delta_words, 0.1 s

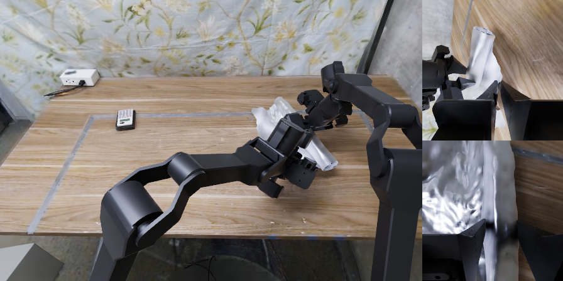R 280 564 561, -16 92 35, 96 7 27, 37. L 209 544 426, 57 62 54, -41 78 -47, 2. Camera 635, -2 73 68, 100 3 0

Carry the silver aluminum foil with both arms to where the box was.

R left 14 away 1 ccw 1 close 5 L left 13 down 1 ccw 1 close 2
